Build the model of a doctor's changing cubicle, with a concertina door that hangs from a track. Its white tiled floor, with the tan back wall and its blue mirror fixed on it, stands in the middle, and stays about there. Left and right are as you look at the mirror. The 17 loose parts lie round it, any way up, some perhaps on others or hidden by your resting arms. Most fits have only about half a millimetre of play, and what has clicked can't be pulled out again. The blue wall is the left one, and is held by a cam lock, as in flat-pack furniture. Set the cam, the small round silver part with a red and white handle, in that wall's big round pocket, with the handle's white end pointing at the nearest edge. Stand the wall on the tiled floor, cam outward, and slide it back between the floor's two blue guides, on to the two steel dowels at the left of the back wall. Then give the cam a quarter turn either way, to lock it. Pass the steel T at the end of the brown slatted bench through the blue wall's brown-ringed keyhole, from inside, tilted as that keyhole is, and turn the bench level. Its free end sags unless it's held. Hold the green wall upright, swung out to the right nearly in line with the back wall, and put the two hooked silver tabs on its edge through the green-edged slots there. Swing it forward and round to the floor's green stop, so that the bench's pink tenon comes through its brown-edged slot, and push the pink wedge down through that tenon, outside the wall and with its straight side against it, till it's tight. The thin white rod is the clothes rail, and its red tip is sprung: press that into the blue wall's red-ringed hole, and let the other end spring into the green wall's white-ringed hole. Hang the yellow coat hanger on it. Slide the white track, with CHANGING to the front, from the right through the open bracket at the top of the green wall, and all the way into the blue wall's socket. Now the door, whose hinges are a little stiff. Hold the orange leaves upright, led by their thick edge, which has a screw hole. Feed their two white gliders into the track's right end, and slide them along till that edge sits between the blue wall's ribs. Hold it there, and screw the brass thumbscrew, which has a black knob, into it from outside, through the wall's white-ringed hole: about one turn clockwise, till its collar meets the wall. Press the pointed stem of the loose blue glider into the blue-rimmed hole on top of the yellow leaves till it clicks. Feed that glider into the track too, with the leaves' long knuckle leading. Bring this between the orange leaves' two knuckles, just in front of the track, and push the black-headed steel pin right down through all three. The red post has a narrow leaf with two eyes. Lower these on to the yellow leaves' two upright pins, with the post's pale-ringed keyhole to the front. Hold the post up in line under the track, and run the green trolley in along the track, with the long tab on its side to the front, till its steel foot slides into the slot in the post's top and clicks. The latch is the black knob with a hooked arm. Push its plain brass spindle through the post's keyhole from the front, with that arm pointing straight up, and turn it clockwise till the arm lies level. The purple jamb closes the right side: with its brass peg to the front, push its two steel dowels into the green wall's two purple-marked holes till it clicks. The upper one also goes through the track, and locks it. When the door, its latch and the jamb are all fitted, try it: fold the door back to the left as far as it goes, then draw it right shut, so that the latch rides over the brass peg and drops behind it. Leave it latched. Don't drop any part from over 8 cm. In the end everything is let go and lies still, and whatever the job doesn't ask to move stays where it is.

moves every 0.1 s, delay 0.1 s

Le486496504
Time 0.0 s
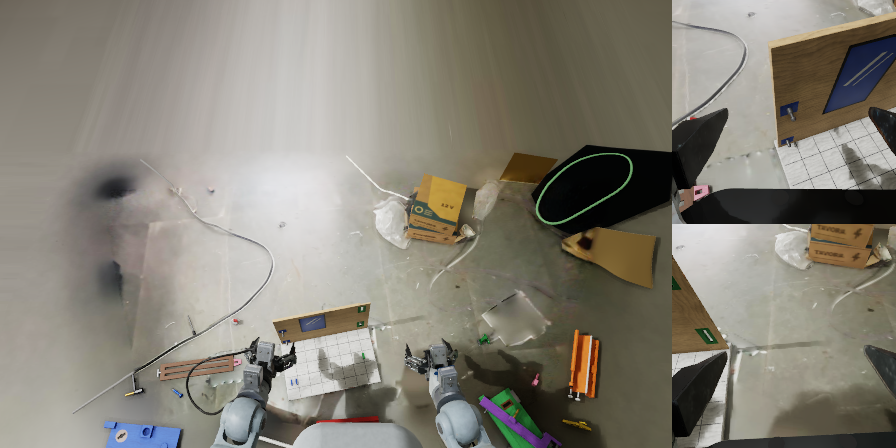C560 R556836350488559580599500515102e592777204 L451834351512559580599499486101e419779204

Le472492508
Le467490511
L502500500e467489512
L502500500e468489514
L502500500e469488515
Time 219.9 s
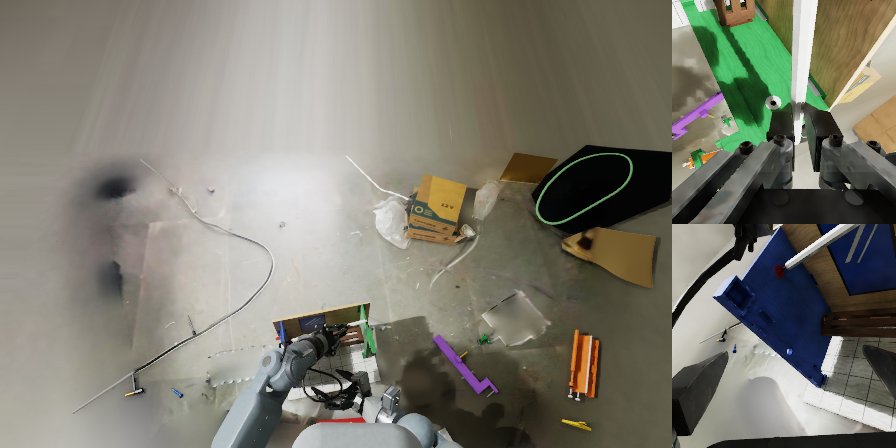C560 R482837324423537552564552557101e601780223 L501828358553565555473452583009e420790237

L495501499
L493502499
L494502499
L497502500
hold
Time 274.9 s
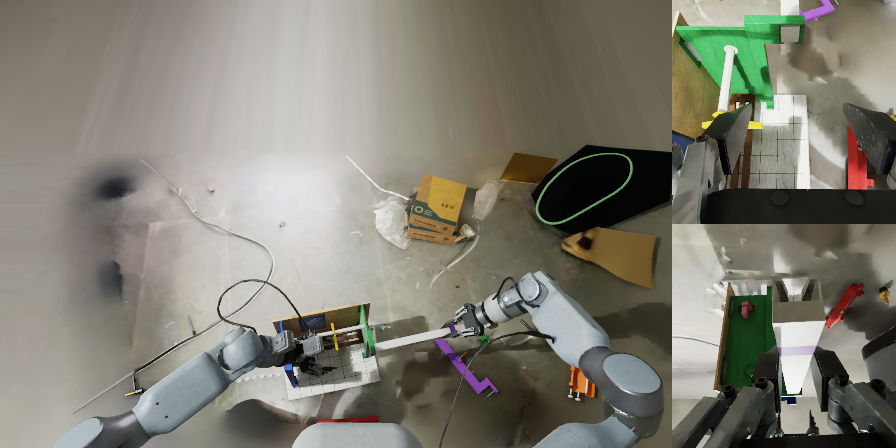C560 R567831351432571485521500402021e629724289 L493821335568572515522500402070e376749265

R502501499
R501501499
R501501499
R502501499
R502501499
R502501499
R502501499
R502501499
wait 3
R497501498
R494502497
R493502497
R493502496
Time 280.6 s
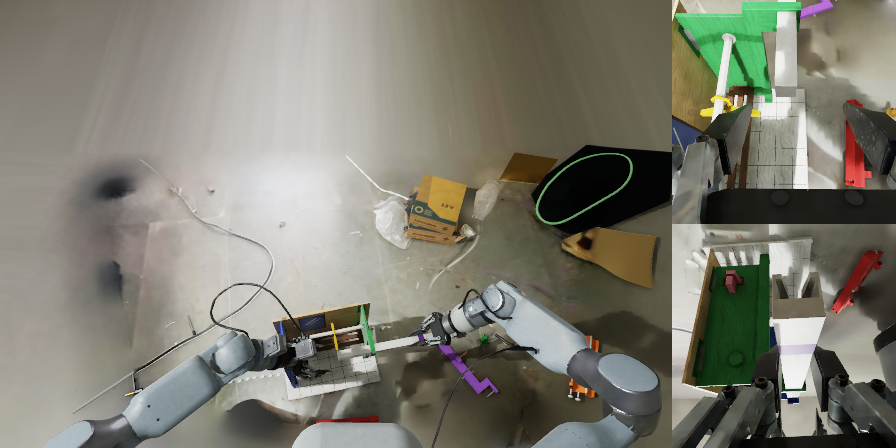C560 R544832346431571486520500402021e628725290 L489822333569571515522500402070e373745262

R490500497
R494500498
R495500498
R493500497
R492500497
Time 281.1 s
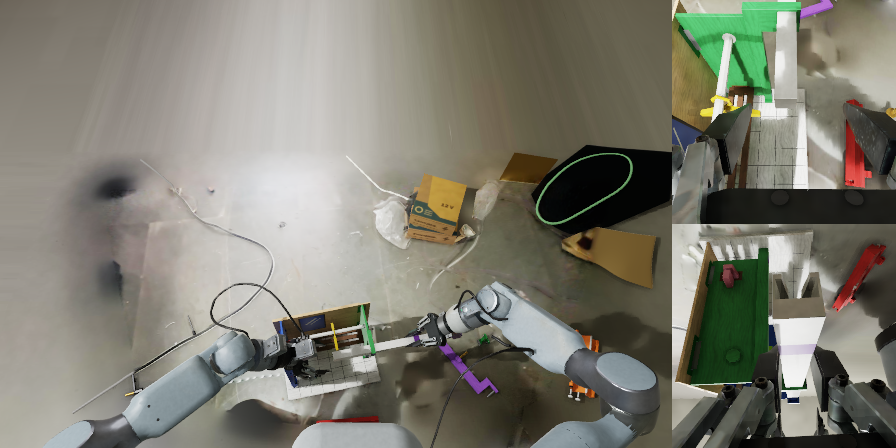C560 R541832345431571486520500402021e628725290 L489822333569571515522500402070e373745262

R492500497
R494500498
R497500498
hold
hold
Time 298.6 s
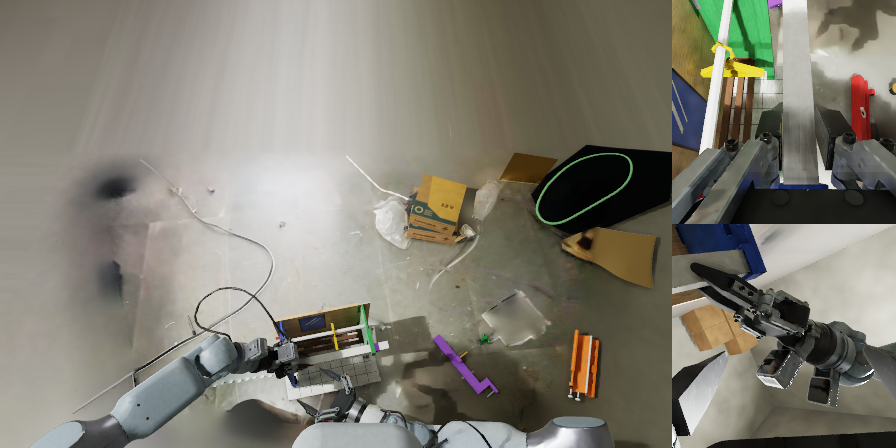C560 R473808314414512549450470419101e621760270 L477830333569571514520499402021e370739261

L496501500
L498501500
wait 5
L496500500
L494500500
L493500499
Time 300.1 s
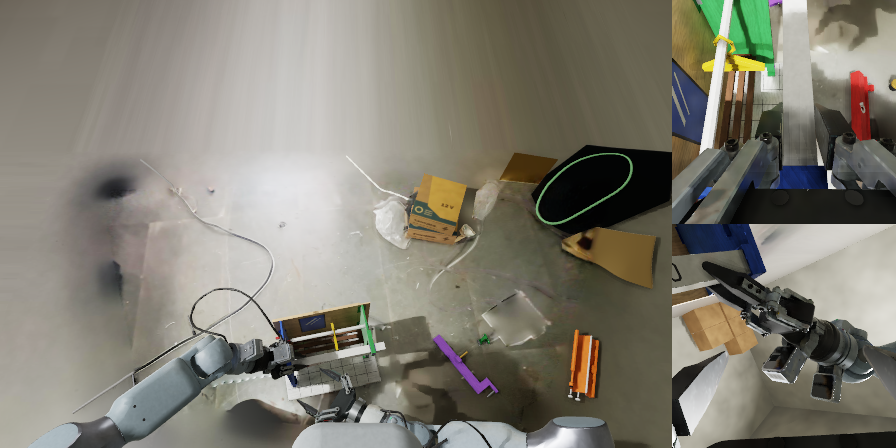C560 R473808314414512549450470419101e621760270 L474830332569571514520500402021e369737260

L496501500
L496500500
L496500500
L496500500
L496500500
L496501500
L496501500
L496500500
L496500500
L498500500500500500514
L500500500500500500510
L501500500500500500518
L504500498500500499511
L504500498500500499507
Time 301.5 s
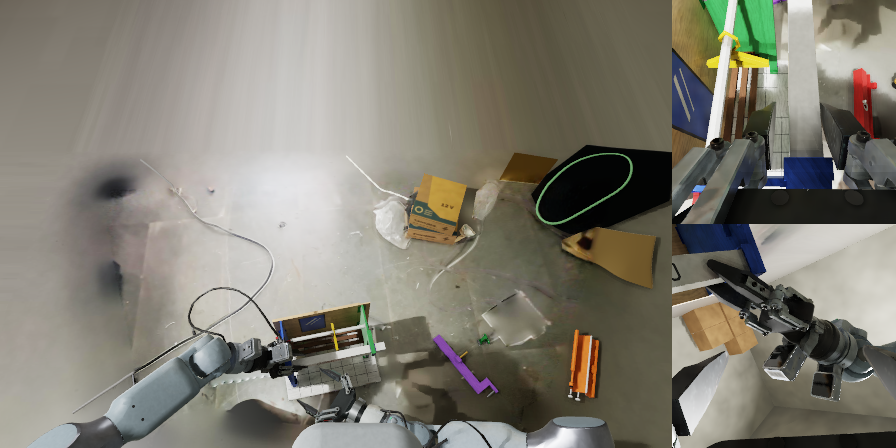C560 R473808314414512549450470419101e621760270 L473830333569571515521501402038e369737260

L504499497
L504499497
L504499497
L504499497
L504499497
L503499497
L502500498
L502500499
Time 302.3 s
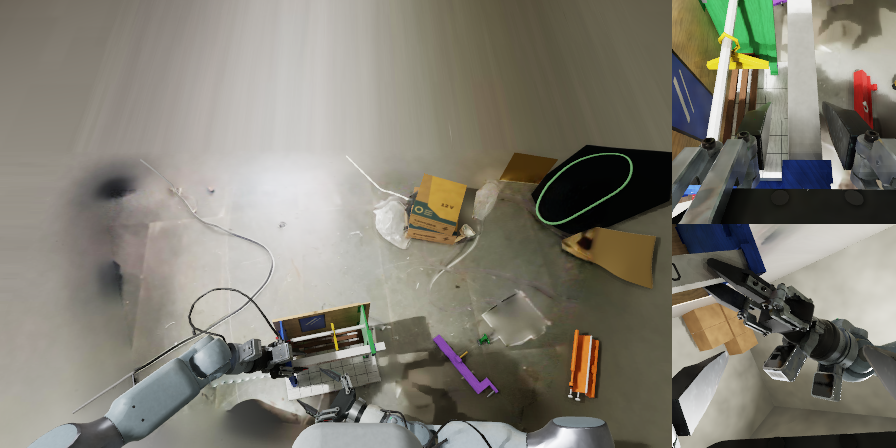C560 R473808314414512549450470419101e622759270 L474830333569571515521500402039e369737260

hold
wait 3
R514506503499502498460 L494494497
R528511505498505496460 L488488496
R536514505497506495460 L484484497
R522507502497504497478 L490489499
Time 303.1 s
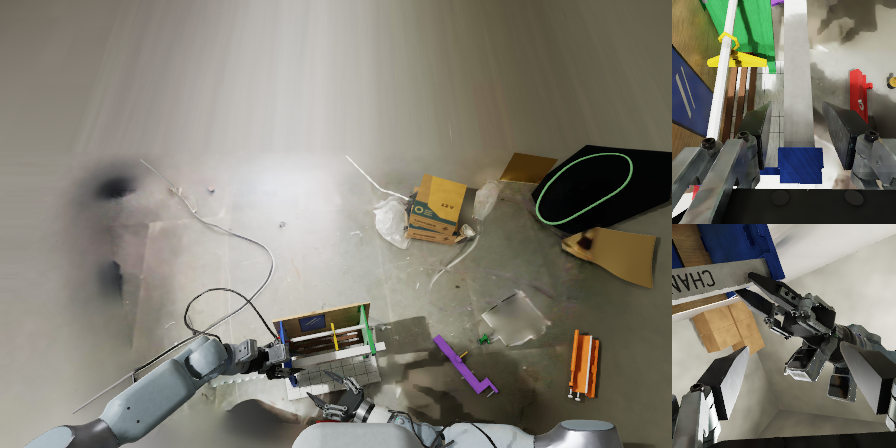C560 R482812315417517553445470422061e625756267 L470826332569571515521500402039e367733258

R522508502497504497490e511492485 L490489499500501500540
R528509503497505496500e513489482 L488485497500501500540
R536514505497507494500 L483482499501500501540
R521507504498504497500 L491489499501500500532
R521507503498504497500 L486497497502503501520
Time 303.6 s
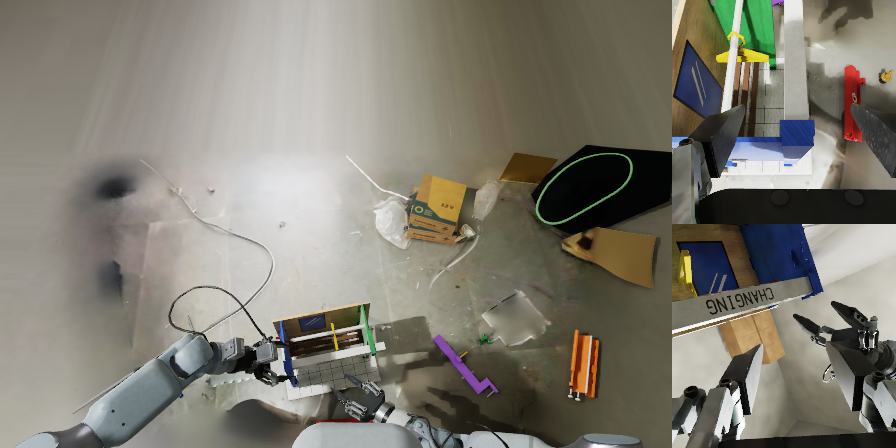C560 R495817317423525558437471428051e631749261 L464821331569571515521500402090e365726255

R529509505498505496500 L477502495503506503510
R536512506497506495500 L467506495503506505500
R522507503498504497500 L479504498502503503500
R522507503498504497500e506491488 L477505497502504503500
R528509504497505496500e508488486 L470507495503506504500
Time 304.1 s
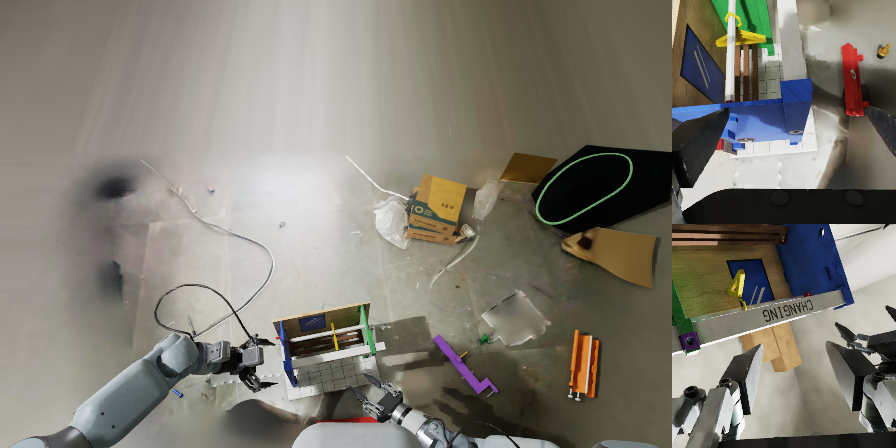C560 R508821318429532562430472434051e635743257 L455821328567573511510506401100e364722252

R536513505497507494500 L460509495504506505500
R522507503498504496500 L475506497502504503500
R521507503498504497500 L475507495502504503500
R528509505498505496500 L470506494504506504500
R535512505497506495500 L460509492504507506500
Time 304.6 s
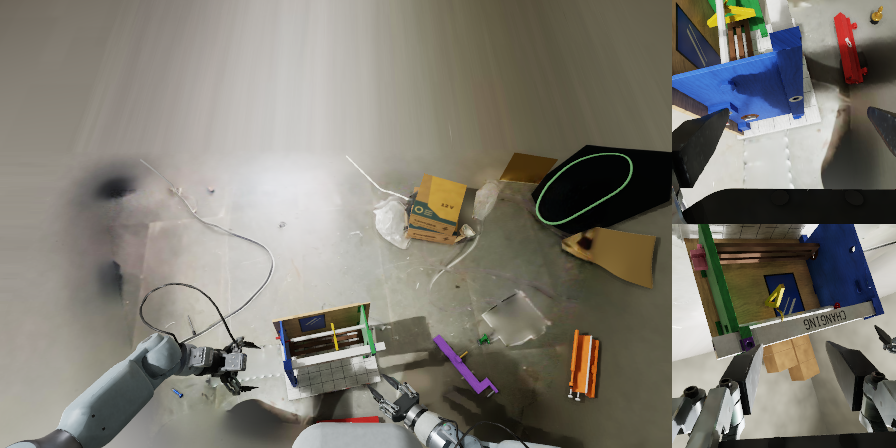C560 R522826319437541566423476442051e638737253 L440824326564577510499513401100e363718250

R524508504498505496500 L472506495502504504500
R524508504499505496500 L473506494502504503500
R529510504498505496500 L468506491504506504500
R536513505497506495500 L460508489505505506500
R525509504498505496500 L472506493504503504500
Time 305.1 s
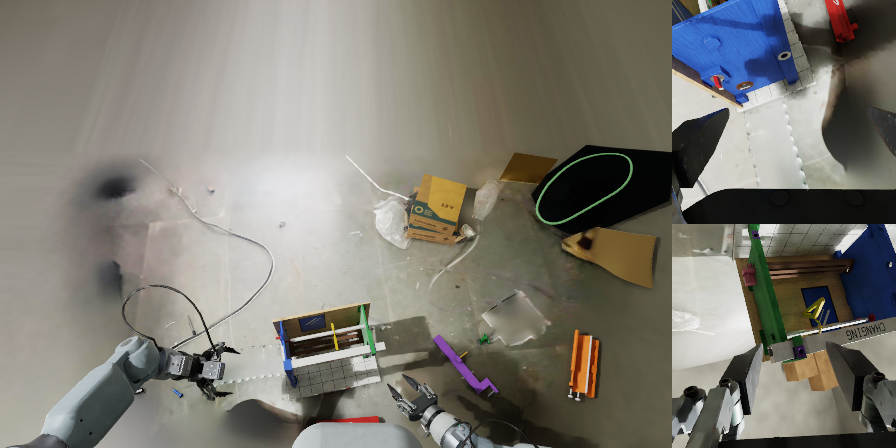C560 R537831321447548570416479450051e640732250 L424827323559580509488520403100e363713247

R524508504499505496500 L474505492503503504500
R530510504498505496500 L469505491505504504500
R536512505498506495500 L461506488506504505500
R525508504499504496500e502495493 L472505490504503504500
R525508504499505496500e502495493 L488502495
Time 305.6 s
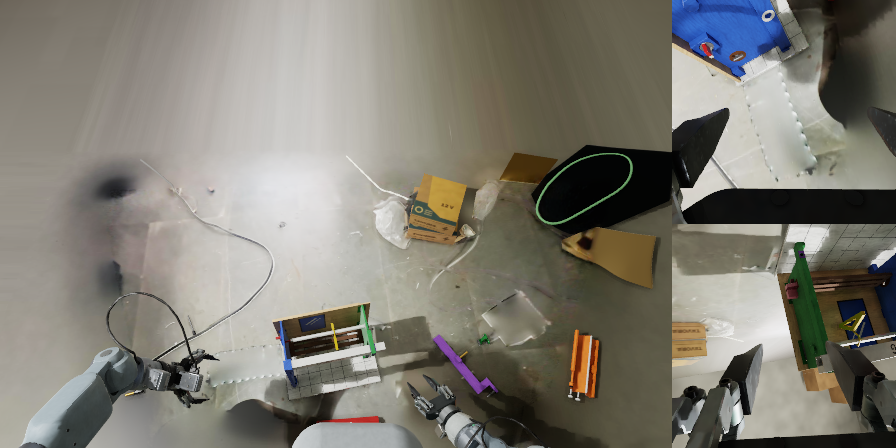C560 R550836322456553572411484457051e641727248 L410830319554583512480527406100e363707245

R532511504498506495500
R538513504497507494500
R525508503498504496500
R524508503499504497500
R531511504499506496500
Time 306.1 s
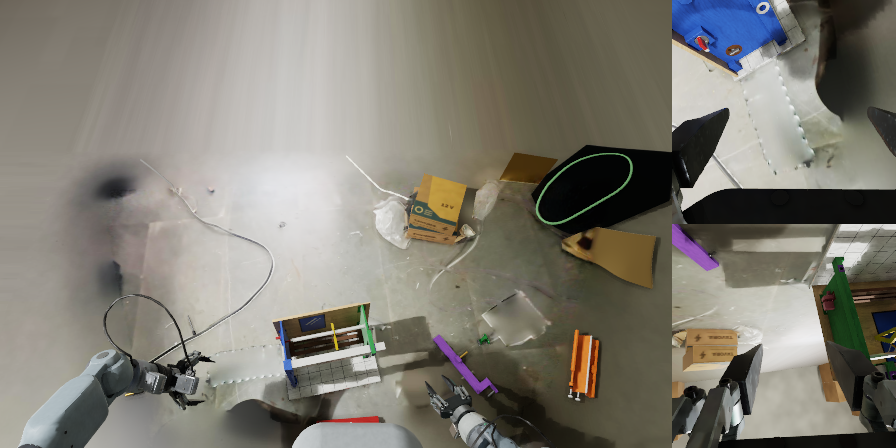C560 R563840323466559573407488466051e642724247 L410829319554583513480527406100e363706244

R539513505498507494500
R525508503499504496500
R525507503499504496500
R531510504498506496500
R539512505498507495500
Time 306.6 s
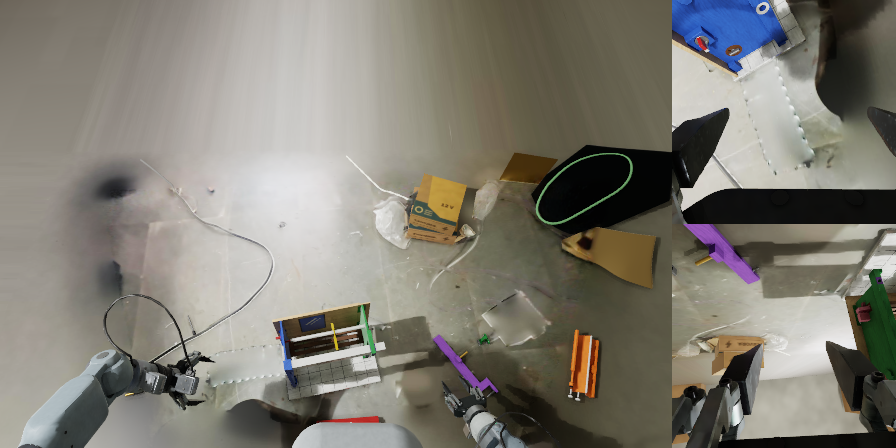C560 R578846324477563574403494475051e642723246 L410829319554583513480527406100e363706244

R525507504499504496500
R526507503500505496500
R531509504499506495500
R538512504498507494500
R524507503499504497500
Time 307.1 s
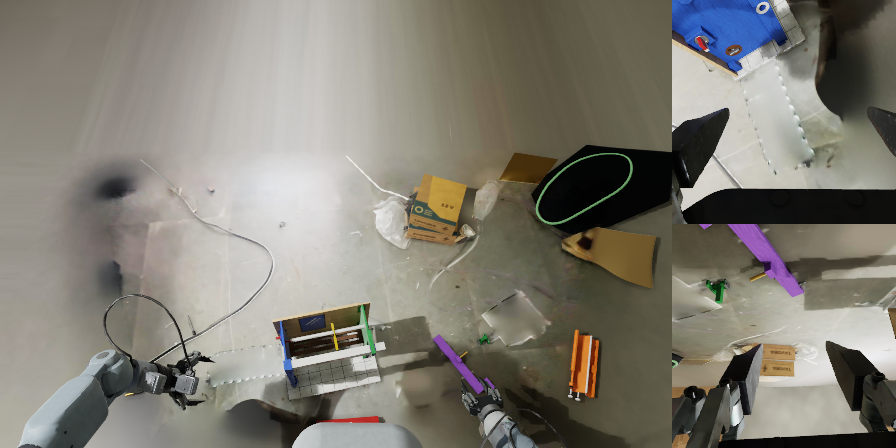C560 R592851325489567574401501484051e642722246 L410829319554583513480527406100e363706244

R525507504500504497500
R532509504499506496500
R538511505499507494500
R524506504499504496500
R524507504499505497500
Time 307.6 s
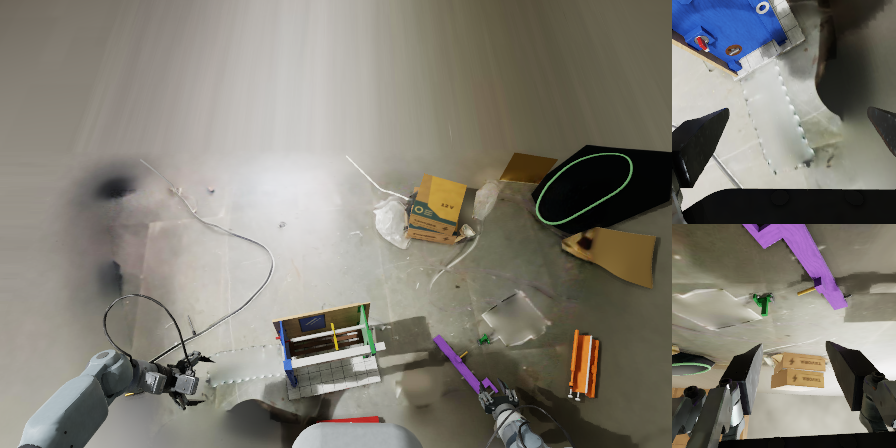C560 R606855325500569572401508492051e642723246 L410829319554583513480527406100e363706244

R531509505499506496500
R538511505499507494500
R525506504500504496500
R524506504500504497500
R531509504499506496500
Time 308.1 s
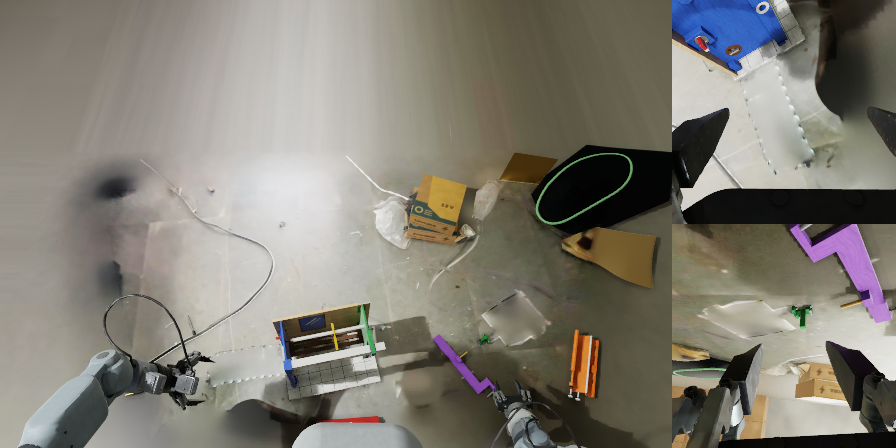C560 R619859326510570571401514501051e642724246 L410829319554583513480527406100e363706244

R537510505499507494500e499509497
R524506505500505496500e499507496
R525507502499505497500
R532510502498506496500
R539510504499507494500
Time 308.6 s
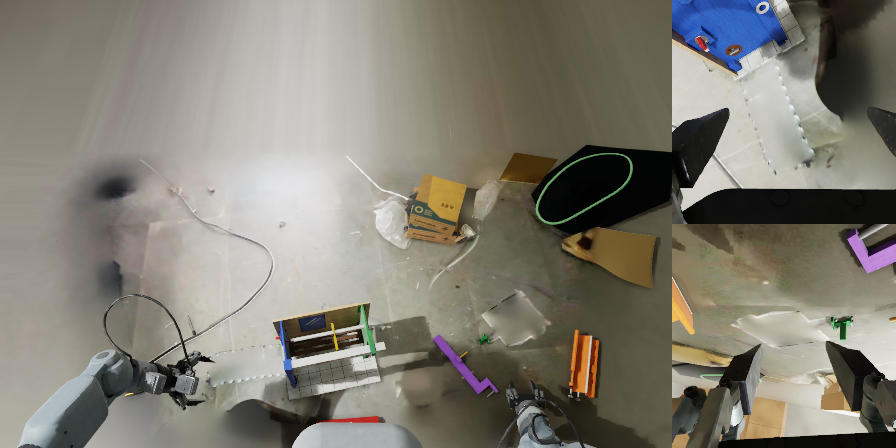C560 R634864326522571567403521510051e641727246 L410830319554583513480527406100e363706244

R524505504500504496500
R524506504500504496500
R531508504499506495500
R539510504499507494500
R526505504500505496500
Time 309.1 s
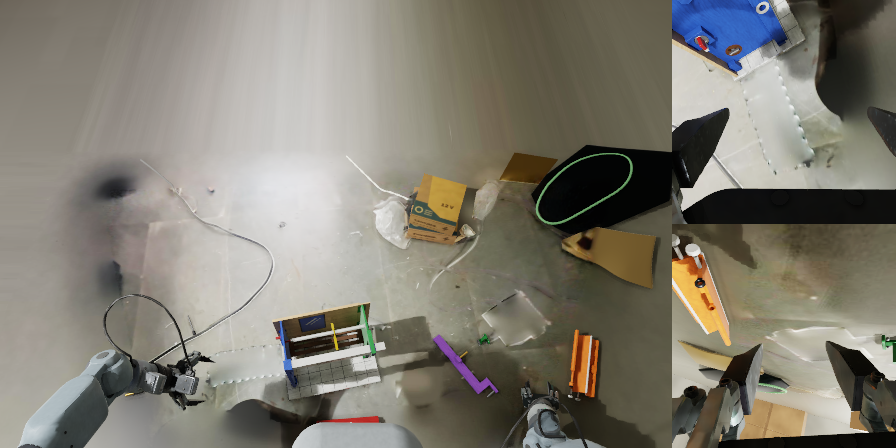C560 R649868327534570563406529518051e640732247 L410830319554583513480527406100e363706244

R526506503500505496500
R531508504500506496500
R536508504500506495500
R526504504500505496500
R520504503500504497500
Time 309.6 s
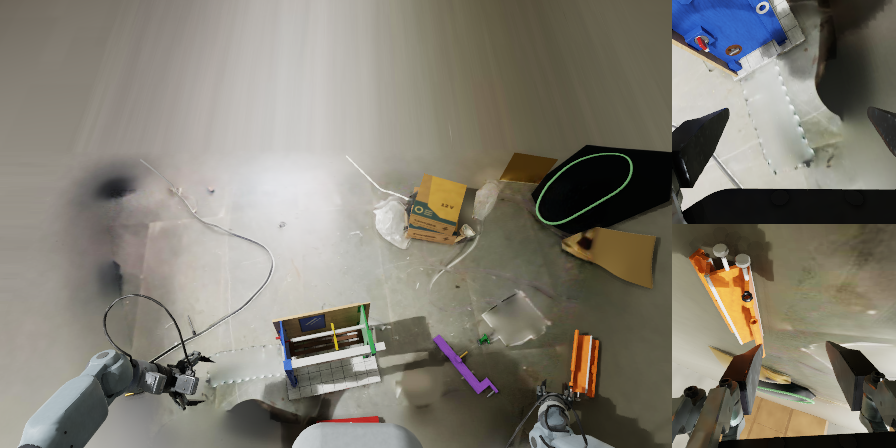C560 R662872327544568559410536525051e638737248 L410830319554583513480527406100e363706244

R519504503500503497500
R519504502500503497500
R516503502500503497500
R512502502500503498500
R510501502
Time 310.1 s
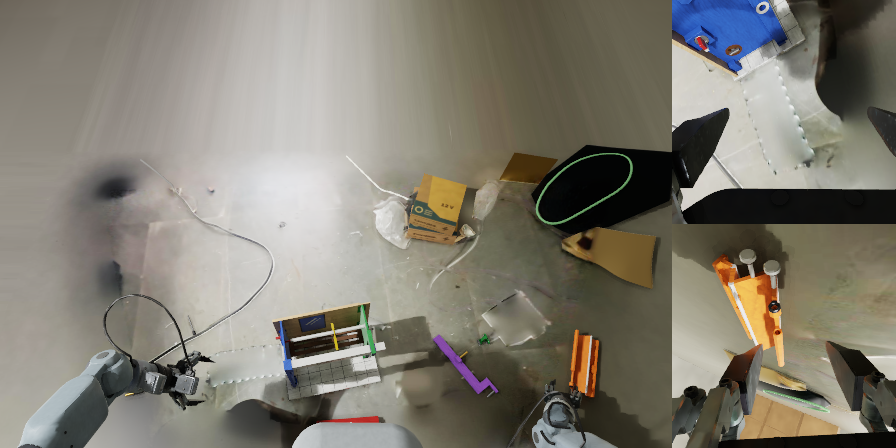C560 R669874327549567556413539529051e637740249 L410830319554583513480527406100e363706244

R510500502501502499500
R509501502
R508502502501502498500
R508501502
R504500503
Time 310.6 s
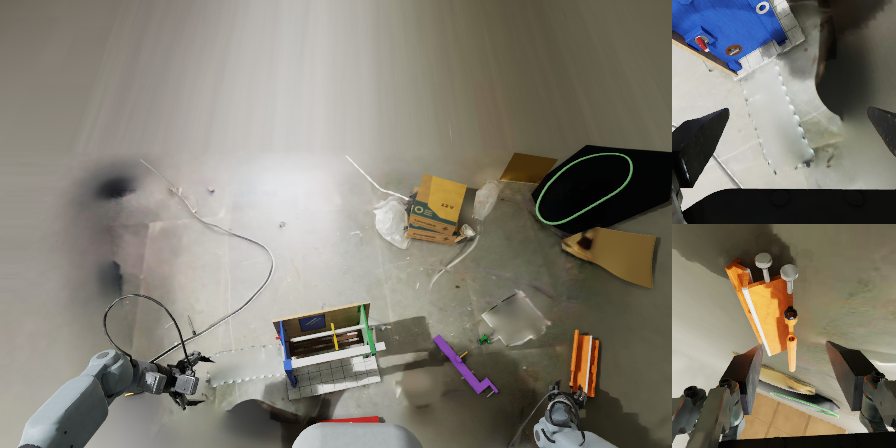C560 R673875327552565555414541531051e636742250 L410830319554583513480527406100e363706244

R503498503
R502498502
R501498502
R501499502
hold
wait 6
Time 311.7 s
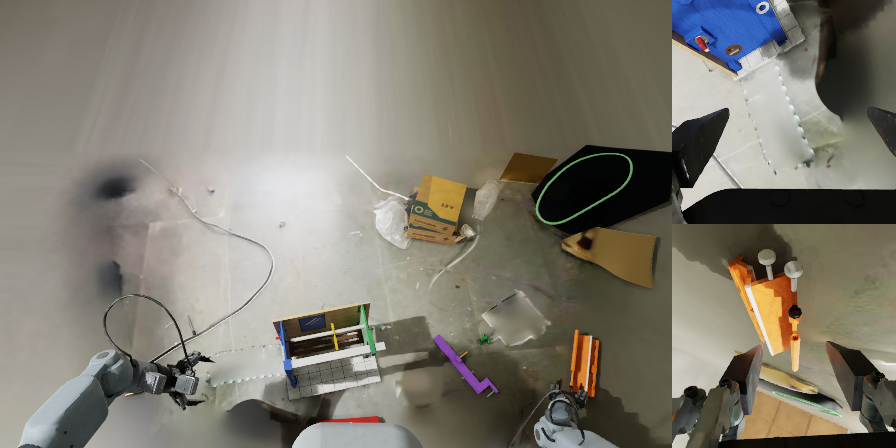C560 R674875328552565556415541532051e636743251 L410830319554583513480527406100e363706244

R505508507500499501474
R511515514500499501474
R512510510500500500482
R512508508500500499495
R510511509
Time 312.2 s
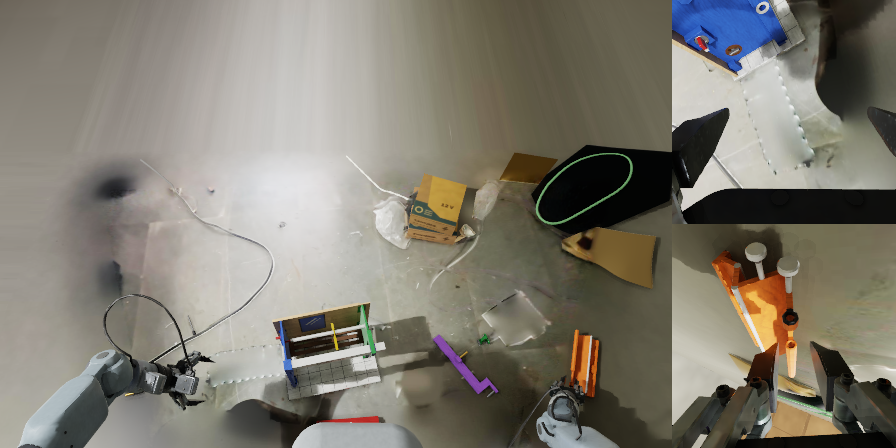C560 R677879332551565557414540531026e633747252 L410830319554583513480527406100e363706244

R509511510500499500500
R509508508
R509505505
R506505505
R504505504
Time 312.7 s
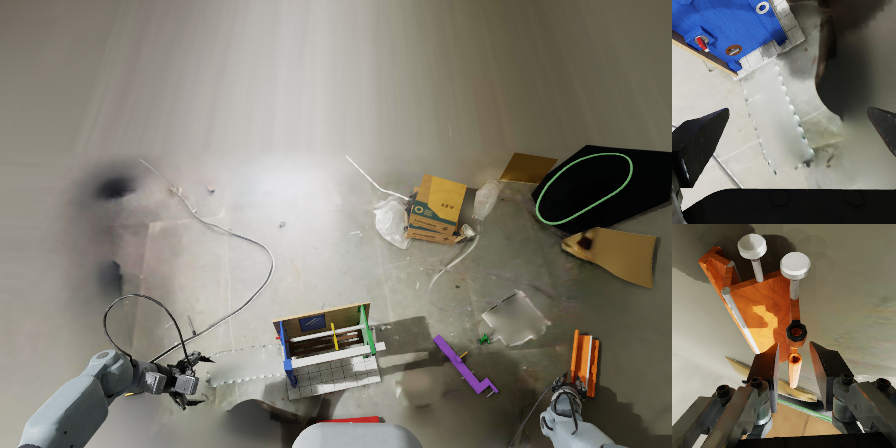C560 R680884336550565557413540530026e630752255 L410830319554583513480527406100e363706244

R504504503
R504504503
R504504504
R504503503
R503501501500500500474
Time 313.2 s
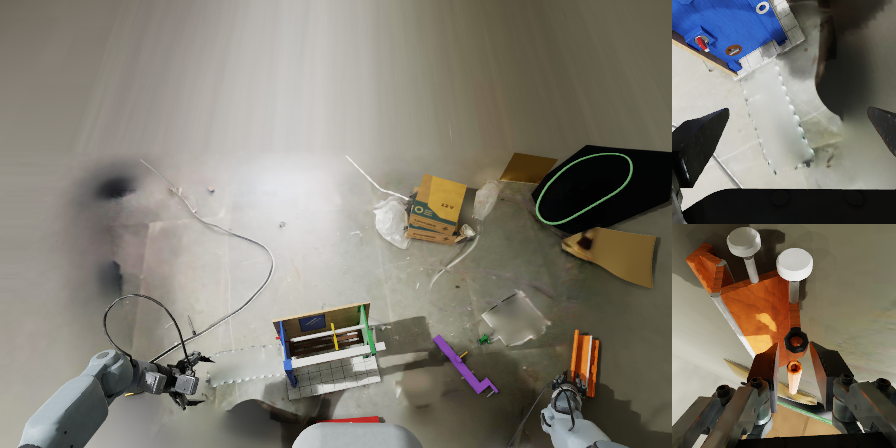C560 R682886338550565557413540530026e629755256 L410830319554583513480527406100e363706244

R501501500500500500474
R500501499500500500485
hold
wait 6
R500488499 L513495504503506503500
R500476499 L527489507506512505500
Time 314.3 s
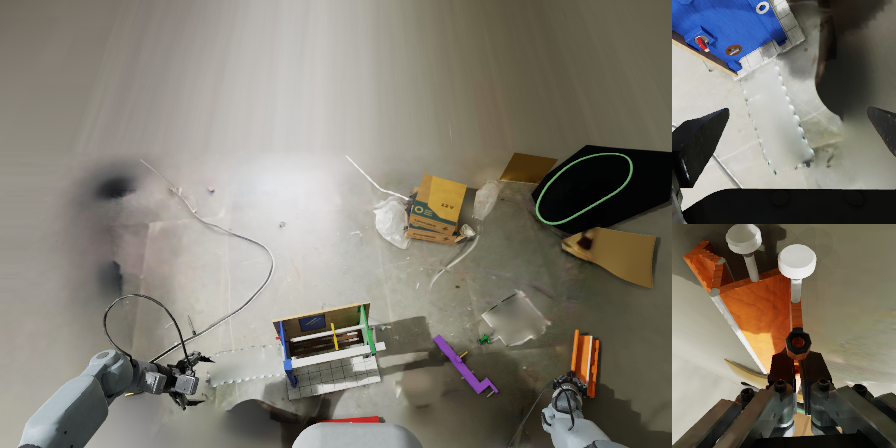C560 R681885338550565557413539530005e629753256 L410830319552585512476527407100e363706244

R501477501 L529486509506510502500
R489483502500503504496 L529487508506511503500
R478486502501507509496 L530487508507514505500
R482487505501505507496 L530486508506511503500
R478489504501506508496 L529487507507510503500
